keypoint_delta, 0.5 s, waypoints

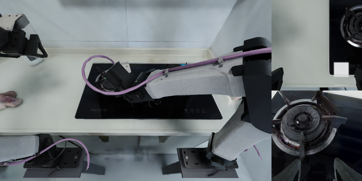R -55 428 355, -22 65 73, 96 1 28, 43. L -361 250 338, 0 89 46, 100 0 0, 90. Camera 544, 0 80 60, 100 0 0

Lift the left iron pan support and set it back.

R479512504496501495484498500 L500500500
